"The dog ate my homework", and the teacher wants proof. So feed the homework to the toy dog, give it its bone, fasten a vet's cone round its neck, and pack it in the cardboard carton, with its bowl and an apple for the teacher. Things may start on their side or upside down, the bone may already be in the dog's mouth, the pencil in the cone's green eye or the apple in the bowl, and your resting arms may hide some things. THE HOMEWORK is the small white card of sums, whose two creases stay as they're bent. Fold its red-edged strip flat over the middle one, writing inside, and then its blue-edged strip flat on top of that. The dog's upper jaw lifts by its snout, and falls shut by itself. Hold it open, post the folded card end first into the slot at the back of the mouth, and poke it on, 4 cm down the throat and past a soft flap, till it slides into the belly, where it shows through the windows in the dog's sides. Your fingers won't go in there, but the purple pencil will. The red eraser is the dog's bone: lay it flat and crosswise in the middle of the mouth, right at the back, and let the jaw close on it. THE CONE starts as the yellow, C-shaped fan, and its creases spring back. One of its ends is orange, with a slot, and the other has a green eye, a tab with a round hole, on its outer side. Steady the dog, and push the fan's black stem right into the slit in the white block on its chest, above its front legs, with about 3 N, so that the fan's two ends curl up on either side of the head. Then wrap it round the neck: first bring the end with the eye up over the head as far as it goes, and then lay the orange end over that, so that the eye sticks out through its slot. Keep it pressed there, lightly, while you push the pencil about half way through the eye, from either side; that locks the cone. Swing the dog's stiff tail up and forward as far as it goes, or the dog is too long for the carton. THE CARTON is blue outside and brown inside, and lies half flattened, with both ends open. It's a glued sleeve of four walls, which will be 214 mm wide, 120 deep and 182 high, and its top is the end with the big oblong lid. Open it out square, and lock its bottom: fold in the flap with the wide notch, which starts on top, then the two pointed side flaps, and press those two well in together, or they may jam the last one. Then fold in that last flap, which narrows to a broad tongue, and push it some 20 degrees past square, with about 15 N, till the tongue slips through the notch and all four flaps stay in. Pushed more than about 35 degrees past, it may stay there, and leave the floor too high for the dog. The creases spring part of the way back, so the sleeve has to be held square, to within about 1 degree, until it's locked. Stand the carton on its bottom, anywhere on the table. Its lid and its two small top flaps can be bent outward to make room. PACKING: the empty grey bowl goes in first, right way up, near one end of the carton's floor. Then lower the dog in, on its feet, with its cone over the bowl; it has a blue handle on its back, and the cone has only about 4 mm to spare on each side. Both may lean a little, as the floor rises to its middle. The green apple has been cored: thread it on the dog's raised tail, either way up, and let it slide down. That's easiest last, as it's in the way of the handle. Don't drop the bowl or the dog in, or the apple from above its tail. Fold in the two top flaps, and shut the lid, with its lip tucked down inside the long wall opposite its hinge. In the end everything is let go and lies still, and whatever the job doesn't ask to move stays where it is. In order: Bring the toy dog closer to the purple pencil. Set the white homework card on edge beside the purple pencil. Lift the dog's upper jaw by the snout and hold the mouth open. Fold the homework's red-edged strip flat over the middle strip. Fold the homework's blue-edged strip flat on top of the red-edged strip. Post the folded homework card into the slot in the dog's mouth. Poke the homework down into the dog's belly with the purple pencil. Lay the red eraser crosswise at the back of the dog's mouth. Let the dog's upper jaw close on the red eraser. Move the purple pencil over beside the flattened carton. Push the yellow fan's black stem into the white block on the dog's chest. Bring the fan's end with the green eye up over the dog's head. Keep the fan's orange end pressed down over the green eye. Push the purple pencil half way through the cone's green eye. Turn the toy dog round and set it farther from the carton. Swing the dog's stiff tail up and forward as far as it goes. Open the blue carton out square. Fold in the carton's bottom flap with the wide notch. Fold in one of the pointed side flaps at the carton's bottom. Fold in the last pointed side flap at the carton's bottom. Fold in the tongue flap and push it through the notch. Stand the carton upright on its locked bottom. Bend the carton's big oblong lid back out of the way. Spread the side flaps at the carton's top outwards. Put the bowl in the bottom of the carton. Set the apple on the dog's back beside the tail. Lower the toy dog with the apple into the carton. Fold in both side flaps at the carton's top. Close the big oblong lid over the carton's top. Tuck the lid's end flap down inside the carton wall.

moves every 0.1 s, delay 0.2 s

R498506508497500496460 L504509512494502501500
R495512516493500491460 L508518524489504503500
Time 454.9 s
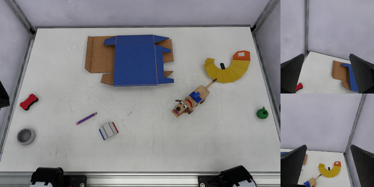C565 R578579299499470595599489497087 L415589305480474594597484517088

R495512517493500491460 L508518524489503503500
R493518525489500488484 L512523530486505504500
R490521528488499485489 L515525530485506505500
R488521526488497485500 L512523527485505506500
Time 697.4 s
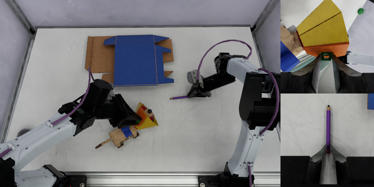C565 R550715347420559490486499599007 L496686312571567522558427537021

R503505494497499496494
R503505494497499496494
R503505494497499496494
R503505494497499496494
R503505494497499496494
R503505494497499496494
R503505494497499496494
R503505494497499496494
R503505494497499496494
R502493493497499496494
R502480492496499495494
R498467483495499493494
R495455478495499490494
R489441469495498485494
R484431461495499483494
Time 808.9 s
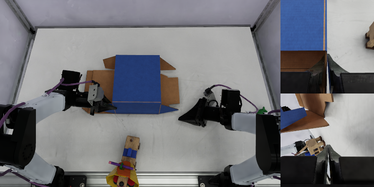C565 R538709321418547532543588480000 L475697328597526498498500400003

R489498539501505500500
R491496544502504500500
R487495541503503500500
R484495536503503499500
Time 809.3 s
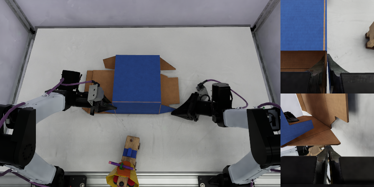C565 R532709328418547533543588480000 L475697328597526498498500400003

R487496526503503499500
R486495521502503499500
R487495517502503500500
R486495517502502500500
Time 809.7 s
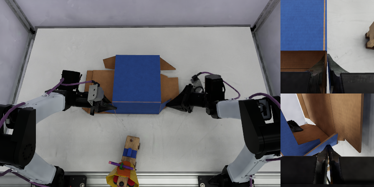C565 R527709336418547533543588480000 L475697328597526498498500400003

R487495515503502500500
R489494514503501500500
R490494513504502500500
R490494512504501500500
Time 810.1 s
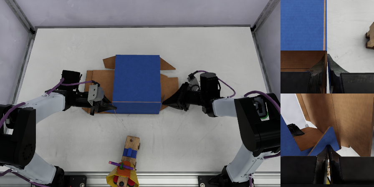C565 R523709338419548533543588479000 L475697328597526498498500400003

R490494512504502500500
R489494512504501501500
R491494512504501501500
R493494511504501501500
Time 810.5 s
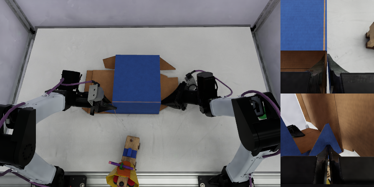C565 R521709338419548533543588478000 L475697328597526498498500400003

R495493510504501500500
R496493509504501500500
R496493509504501501500
R496493508504500501500
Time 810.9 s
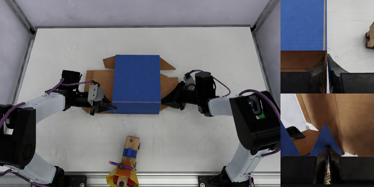C565 R520709339419548534543588478000 L475697328597526498498500400003

R496492508504500501500
R496492508504500501500
R496492508504500501500
R496492508504500501500
R496492508504500501500
R496492508504500501500
R497493507504500501500
R497494505503500501500
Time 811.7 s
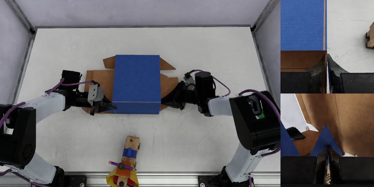C565 R519709340420548534543587478000 L475698328597526498498500400003

R499497502
hold
hold
R515498501 L501501500
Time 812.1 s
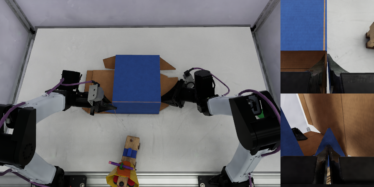C565 R519708341419547536543588480000 L475698328597526498498500400003

R529497501
R542497503
R550496502
R545495506
R538495508500496500500
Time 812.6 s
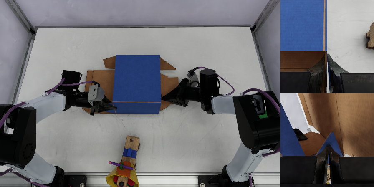C565 R525708343420547538542589480000 L475698328597526498498501400003

R531496516500495500500
R528500521498495500500
R520507511495496501500
R521509511493497501500
